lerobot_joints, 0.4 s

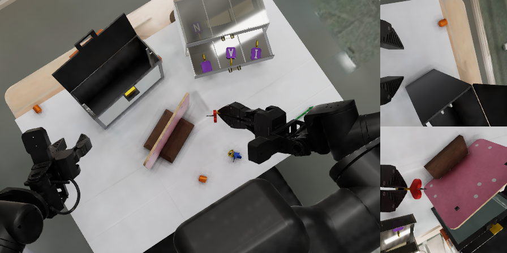R joints 15 -71 49 -127 -3 20 -17, 300 -184 83, 66 39 -64, 75 -37 55, 3. L joints -43 63 -70 -109 91 34 28, 442 184 93, 42 -27 -87, -35 -93 11, 46. Camera 145 22 1338, 14 -9 -99, -54 -84 0
{"right_j1.pos": 15.3, "right_j2.pos": -71.1, "right_j3.pos": 48.5, "right_j4.pos": -127.2, "right_j5.pos": -2.7, "right_j6.pos": 20.2, "right_j7.pos": -17.4, "right_grip.pos": 3, "left_j1.pos": -42.7, "left_j2.pos": 63.4, "left_j3.pos": -69.6, "left_j4.pos": -108.9, "left_j5.pos": 91.3, "left_j6.pos": 34.2, "left_j7.pos": 27.6, "left_grip.pos": 42}

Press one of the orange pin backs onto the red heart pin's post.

{"right_j1.pos": 17.0, "right_j2.pos": -68.5, "right_j3.pos": 45.9, "right_j4.pos": -129.4, "right_j5.pos": -12.8, "right_j6.pos": 20.3, "right_j7.pos": -21.0, "right_grip.pos": 0, "left_j1.pos": -47.4, "left_j2.pos": 54.1, "left_j3.pos": -68.0, "left_j4.pos": -94.9, "left_j5.pos": 99.9, "left_j6.pos": 39.2, "left_j7.pos": 36.4, "left_grip.pos": 43}
